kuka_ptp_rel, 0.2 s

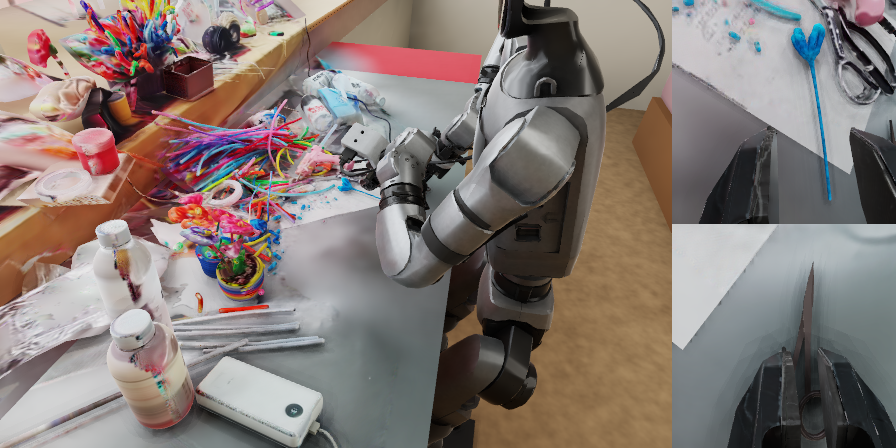R joints -11 -84 71 -35 91 -16 -46, 156 -239 12, 48 -12 -87, -19 -98 3, 11. L joints -42 13 -54 -18 -95 28 73, 228 -111 93, 49 -53 -70, -33 -85 41, 31. Camera 74 593 557, 23 -74 -63, -95 -30 0

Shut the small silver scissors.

R: PTP_REL {A1 -0.12, A2 -0.02, A3 -0.03, A4 0.08, A5 0.15, A6 0.01, A7 -0.19}
R: GRIP(21.6)
L: GRIP(32.3)
